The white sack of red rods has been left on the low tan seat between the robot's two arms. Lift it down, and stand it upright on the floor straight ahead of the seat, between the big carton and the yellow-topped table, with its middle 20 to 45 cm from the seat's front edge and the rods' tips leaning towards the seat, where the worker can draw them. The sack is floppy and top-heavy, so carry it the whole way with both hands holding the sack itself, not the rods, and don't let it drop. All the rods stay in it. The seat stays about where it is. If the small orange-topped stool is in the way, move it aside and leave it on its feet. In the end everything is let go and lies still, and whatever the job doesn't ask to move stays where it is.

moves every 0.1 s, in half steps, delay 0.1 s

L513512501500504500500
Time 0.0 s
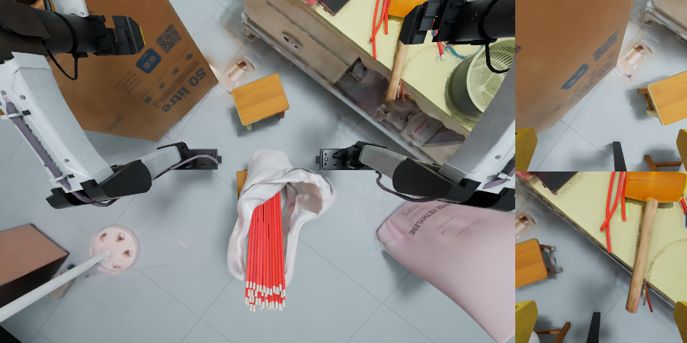C594 R586611318499588547600500502094 L417611319500587549600501498094

L526526505498508500500
L555550506498516502500
L575562506498520502500
L593578504497524503500
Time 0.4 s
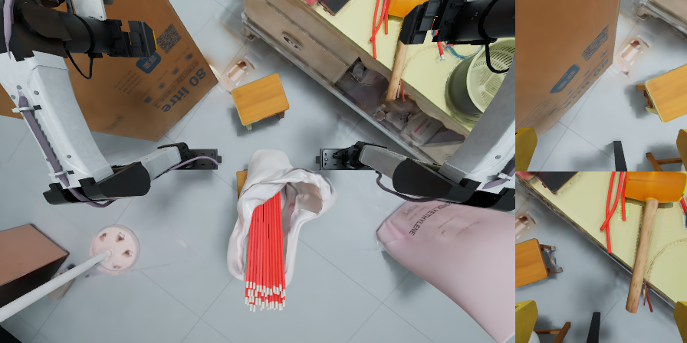C594 R586611318499588547600500502094 L425620321504589546599501488094

L602588506497526505500
L606598507497526505500
L606600505495526505500
L604602506495526505500
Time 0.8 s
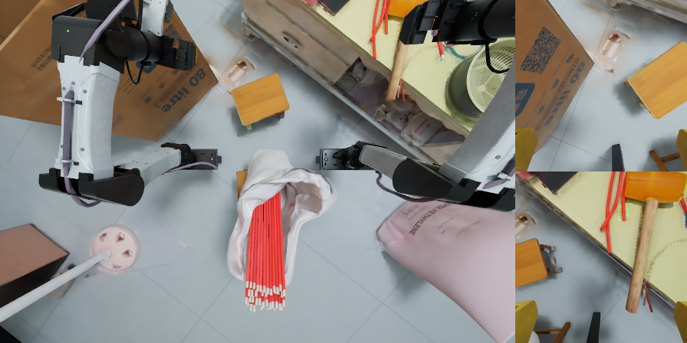C594 R586611318499588547600500502094 L444636323511589543595503469094

L605608510493526506500
L606614509489526506500
L606614509489528506500
L606612509491528506500
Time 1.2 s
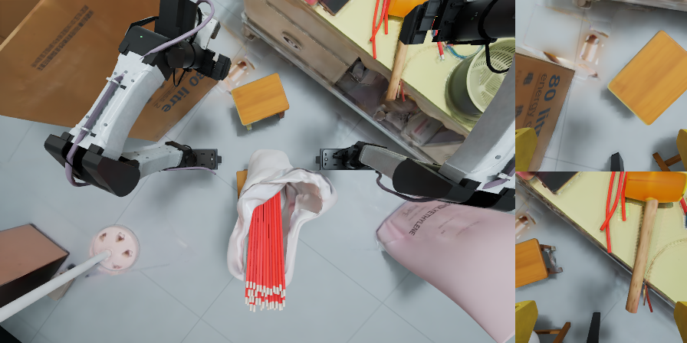C594 R586611318499588547600500502094 L464655326517591538587504451094

L606612507491530506500
L606612505491530506500
L608612507492532508500
L610610508491534506500
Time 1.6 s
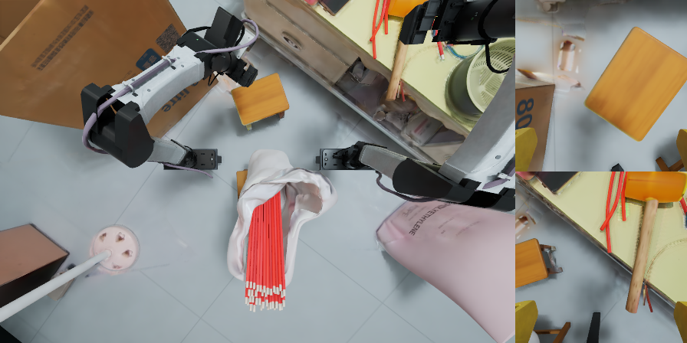C594 R586611318499588547600500502094 L481675327519594530578504437094

L618600517495538503500
L626590525498538500500
L632590522498540498500
L633594520496540499500
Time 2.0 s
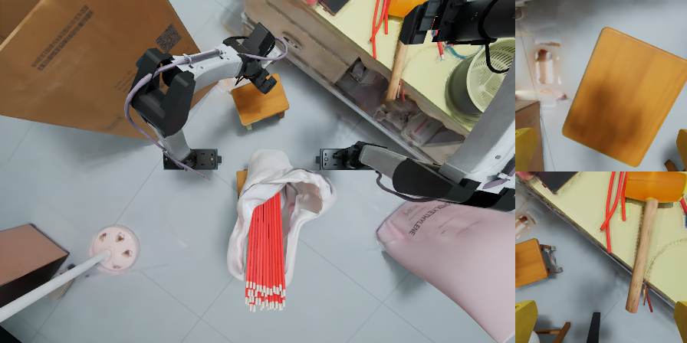C594 R586611318499588547600500502094 L499695330519596522565505424094

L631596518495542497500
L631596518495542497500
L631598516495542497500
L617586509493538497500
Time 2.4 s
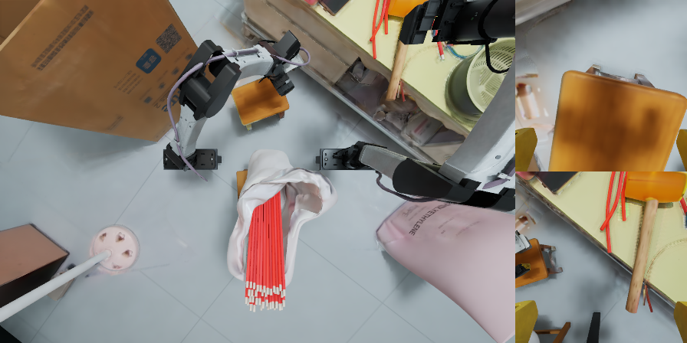C594 R586611318499588547600500502094 L519713334520597515549503413094

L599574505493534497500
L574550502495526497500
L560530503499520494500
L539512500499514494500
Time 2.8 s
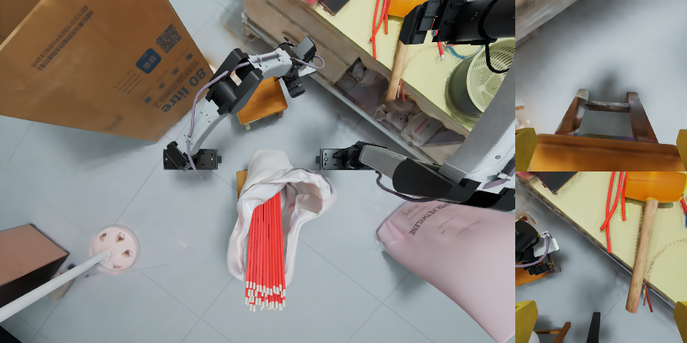C594 R586611318499588547600500502094 L529724335520598510538502408094

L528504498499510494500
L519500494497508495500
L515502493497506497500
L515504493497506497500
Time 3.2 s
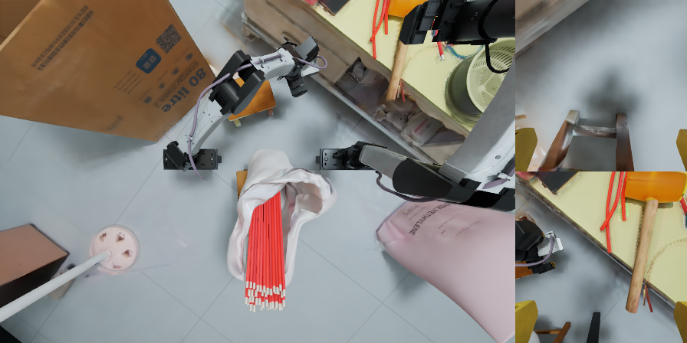C594 R586611318499588547600500502094 L532725335521597510536502407094

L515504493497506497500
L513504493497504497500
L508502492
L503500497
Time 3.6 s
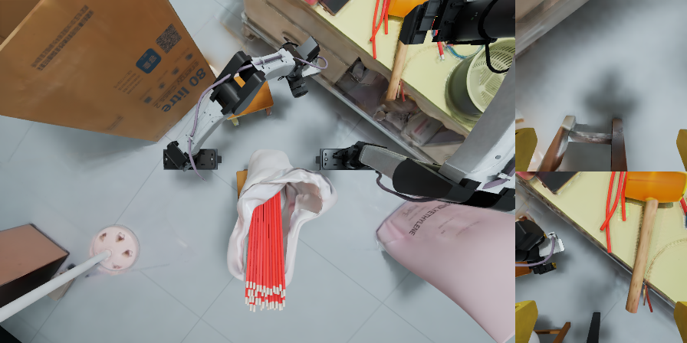C594 R586611318499588547600500502094 L533725335522597509534500406094

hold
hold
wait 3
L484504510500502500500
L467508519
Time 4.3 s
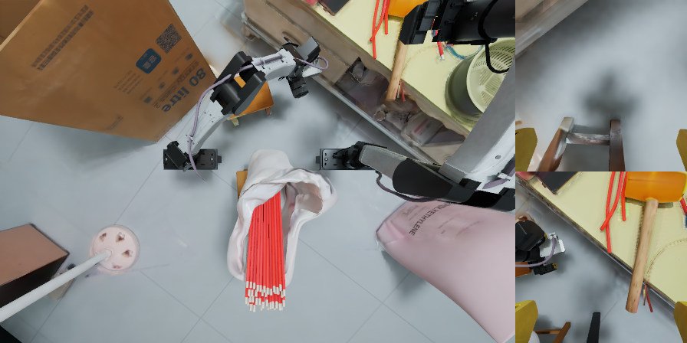C594 R586611318499588547600500502094 L534725334523597508533500406094

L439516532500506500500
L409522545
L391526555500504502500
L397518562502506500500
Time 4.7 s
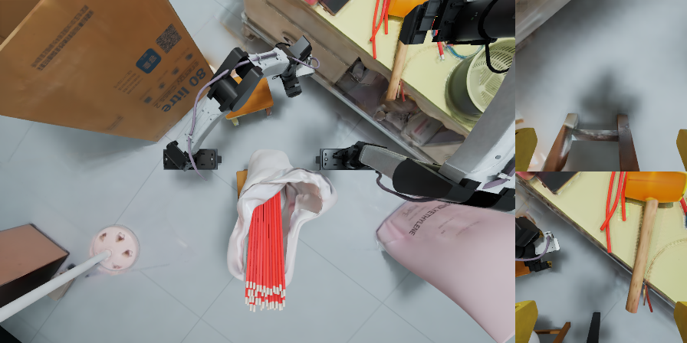C594 R586611318499588547600500502094 L523731339522597506531499405094

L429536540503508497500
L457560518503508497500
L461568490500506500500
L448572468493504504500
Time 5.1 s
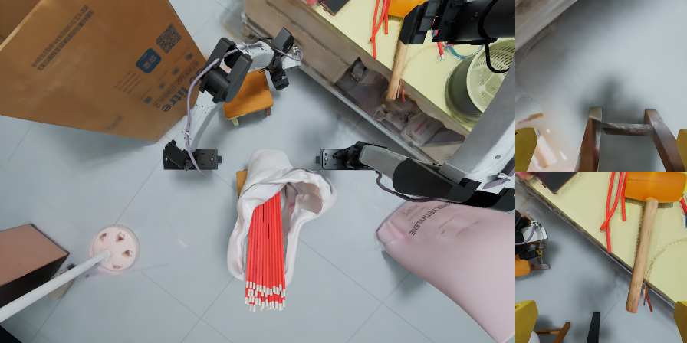C594 R586611318499588547600500502094 L515737347525596510529502404094

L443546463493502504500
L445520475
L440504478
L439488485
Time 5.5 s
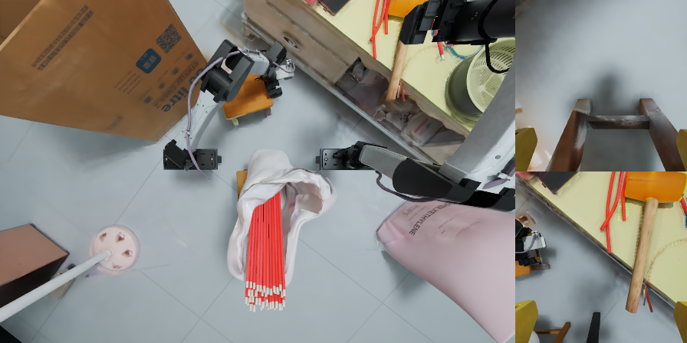C594 R586611318499588547600500502094 L509744340526596506527499404094

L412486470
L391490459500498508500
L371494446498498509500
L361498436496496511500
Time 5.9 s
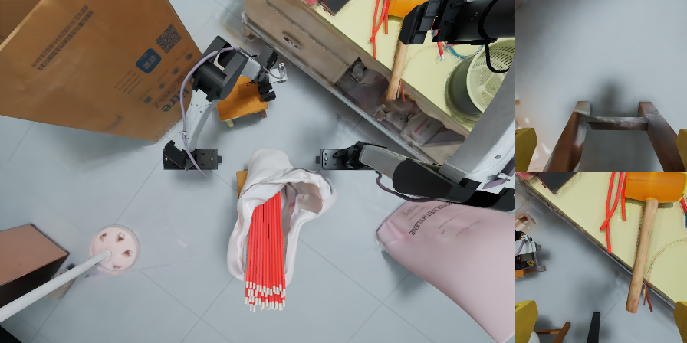C594 R586611318499588547600500502094 L499742335529595508526500403094

L355502429496496511500
L354504424494496511500
L356504421494498511500
L356504421495498513500
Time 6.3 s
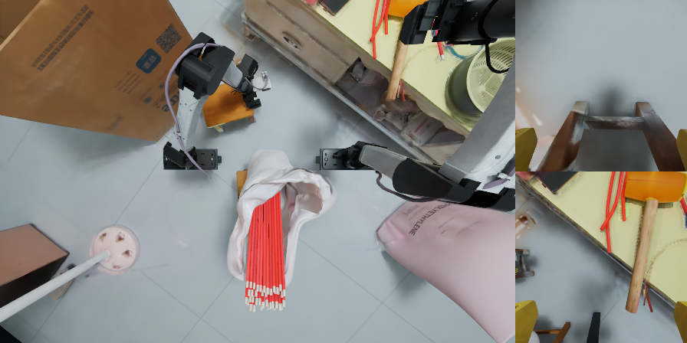C594 R586611318499588547600500502094 L482742326530595508527500404094

L360502422497498513500
L364502421497500513500
L384500431496500511500
L403498441496500511500
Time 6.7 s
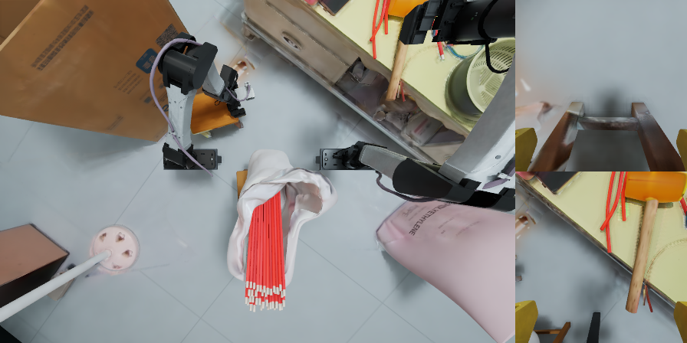C594 R586611318499588547600500502094 L464742317529595508527500404094

L434498459498500511500
L458494475500500510500
L470494486500498508500
L473494488500496508500
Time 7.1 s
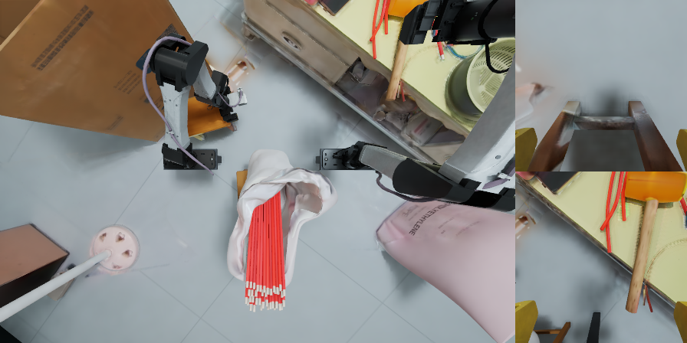C594 R586611318499588547600500502094 L459743313528596507526499404094

L473492488500496508500
L473492488500496508500
L477494491500496508500
L480494492499496506500
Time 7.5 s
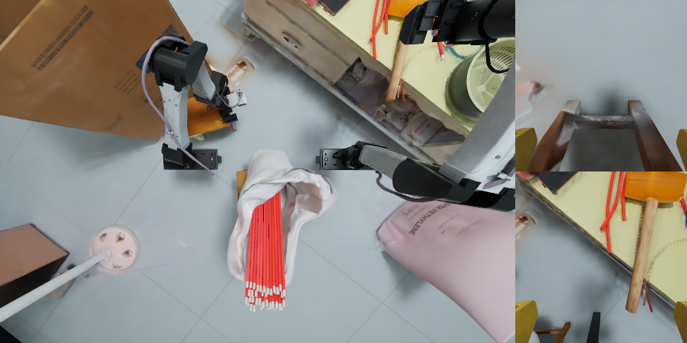C594 R586611318499588547600500502094 L458742312527596506526499403094

L483496496499496506500
L487498499
L493498504
L497498503
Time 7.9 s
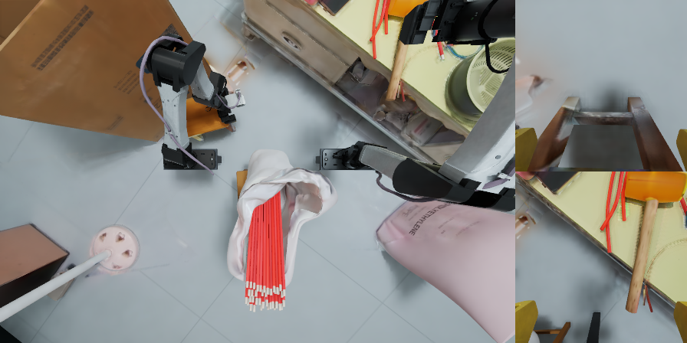C594 R586611318499588547600500502094 L457742311526596507527499404094

L499498504
hold
hold
hold
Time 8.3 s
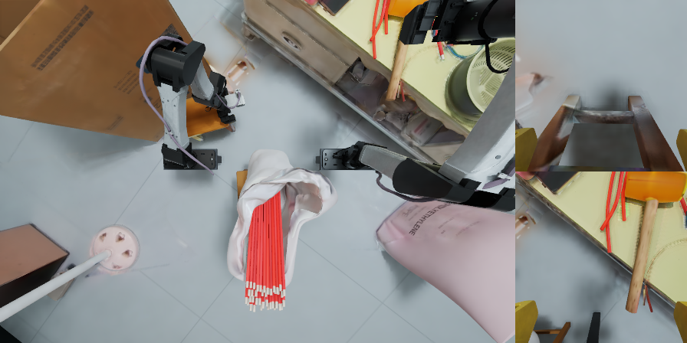C594 R586611318499588547600500502094 L456742311525597507527500404094

L501500504
hold
R491500496 L507482503
R480498494500498502500 L513464501
R464498485501494504500 L528426506
R452494478503494503500 L547398508505500495500
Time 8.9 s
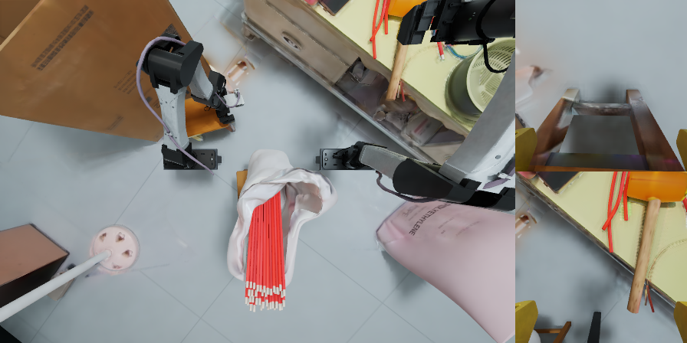C594 R584612318498588547600501503094 L454739310521598504529498404094

R437492465503492505500 L557366516512494489500
R427488457504490507500 L559348518515486484500
R420490446504490509500 L548344506517472482500
R417494440503490512500 L543346499518464480500
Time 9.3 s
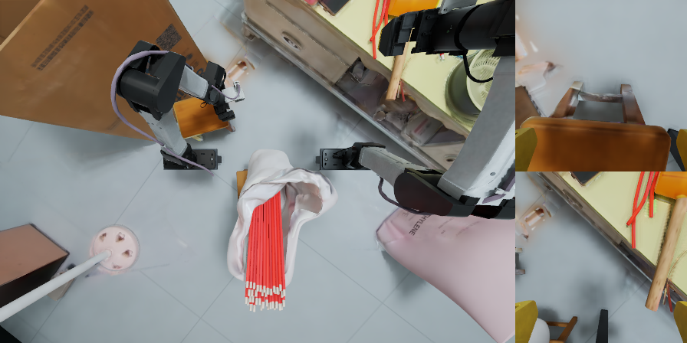C594 R573611313491588547599504512094 L458717310520597509534502406094

R419498432501490514500 L545352482517460474500
R423500429501490514500 L547356471516458470500
R429502421497490515500 L551362454511454465500
R435504418495490515500 L555366441507452459500
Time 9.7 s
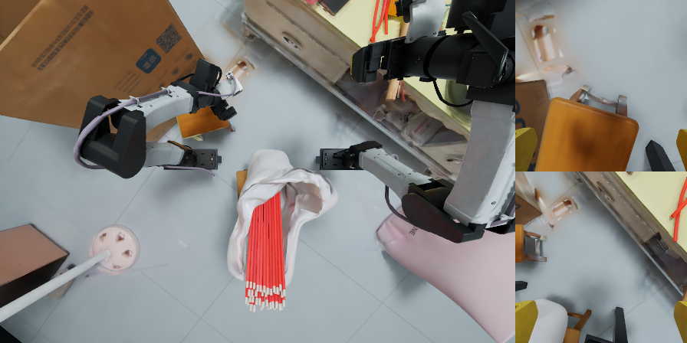C594 R558611301479587545596510525094 L462691307526593525553507416094

R443508418493490516500 L551378425498450455500
R449512417493490514500 L547388416491450451500
R458516419488490513500 L549386414486456446500
R464516422488490511500 L554374419485460442500
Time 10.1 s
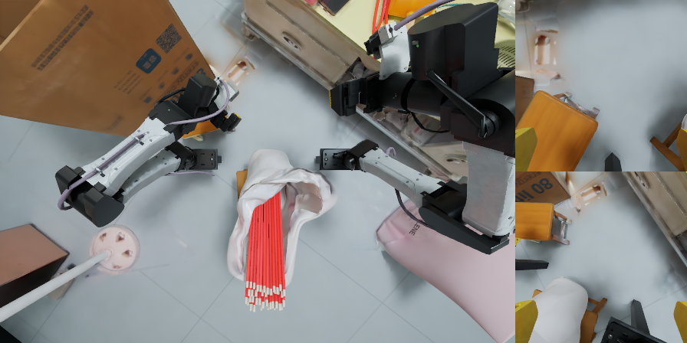C594 R546613285466586537590519538094 L468669291539586534573494432094

R469518425486492509500 L557356424484470438500
R471520426485492505500 L558336430486478436500
R476524429484492503500 L546334422479486435500
R479524433484492501500 L534340413474492438500
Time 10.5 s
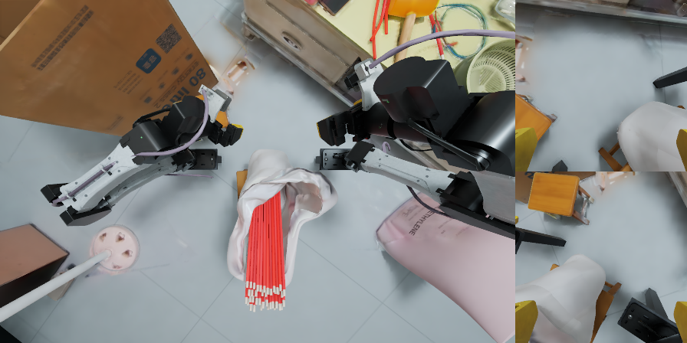C594 R540616271459587525584526548094 L473647278558574535575469441094

R483524434485494499500 L519348400461496443500
R485524434485492497500 L508354390450500448500
R492524434487494495500 L505372382436504463500
R498524435489494494500 L504390378427506477500
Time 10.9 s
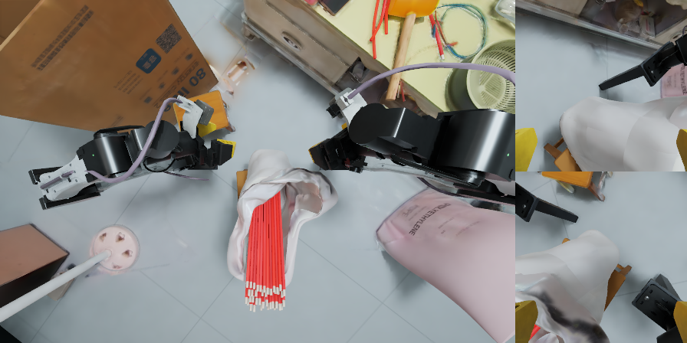C594 R536620260458590514579528555094 L473628263573564522564444447094

R502522436490494494500 L515422372425504504500
R505522438490494494500 L529448364426504527500
R507522439492494493500 L541478354441500548500
R511522438494494491500 L543498343455498557500
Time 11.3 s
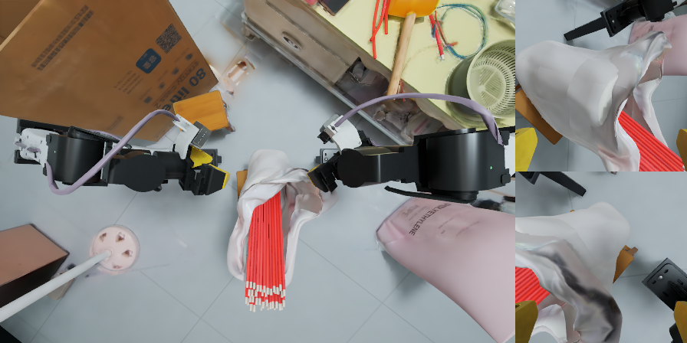C594 R536624247461592503573529562094 L473618242569572493565434463094

R512520444496496493500 L536518336474496557500
R513520448498498492500 L525532337485494554500
R513518458501500494500 L510538350495492544500
R511516467501500496500 L500540363502494536500
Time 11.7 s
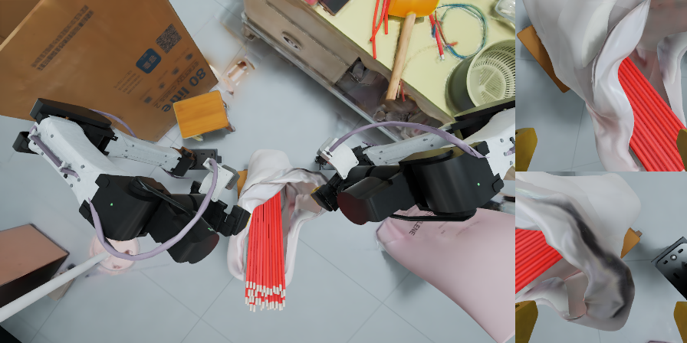C594 R539627236465594496568528568094 L479624217539591486584458466094

R510512479 L495530393501494524500
R507508486502504498500 L496522415501496516500
R501504494 L496508444497498507500
L498498462
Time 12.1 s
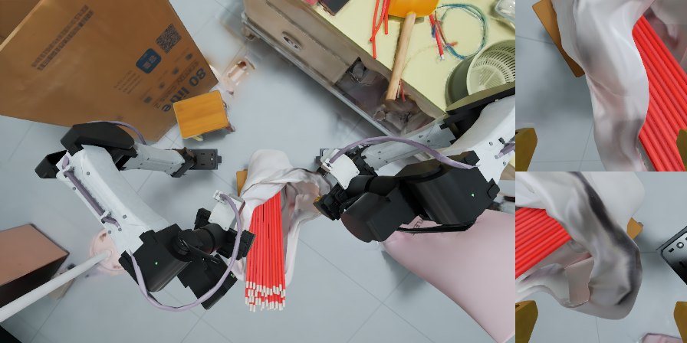C594 R541629231468595494567527569094 L478631203525596492590474466094

R498502502 L500492471494502499500
R499502504 L500492471494504499500
R499502504 L500492471494506499500
R499502504 L500492471494506499500
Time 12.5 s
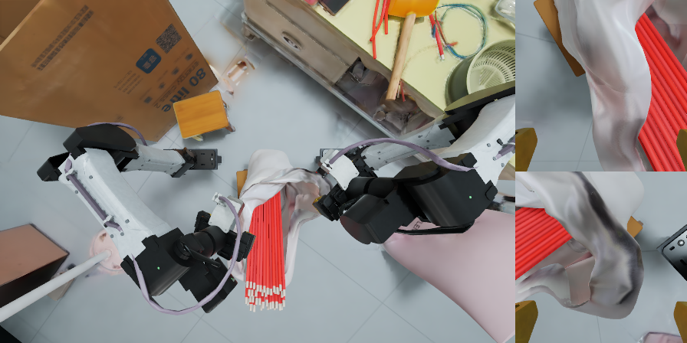C594 R541629231468595495568527568094 L478631202525596492591474468094

L501496477496504501500
L500500484
L499500488
L498498492
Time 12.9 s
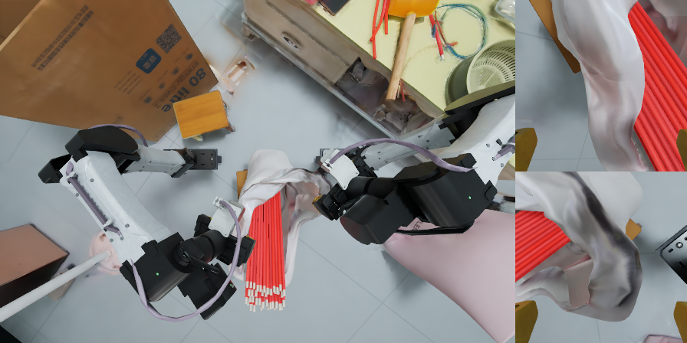C594 R541629231468595496568526568094 L478631200525596491590473467094

L497498495
L497500497
hold
hold
